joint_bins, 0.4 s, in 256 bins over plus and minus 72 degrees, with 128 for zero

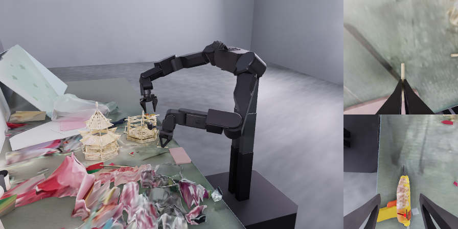R joints -59 54 73 -74 -38 69 27, 414 -307 62, -2 39 -92, 100 3 -1, 59. L joints 40 -32 -51 87 49 15 -79, 491 181 42, 22 -11 -97, -41 -91 1, 3. Camera 997 1682 791, -33 -88 -34, -94 35 0

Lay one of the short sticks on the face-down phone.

128 128 128 128 128 128 128 152 115 118 128 148 125 156 130 0
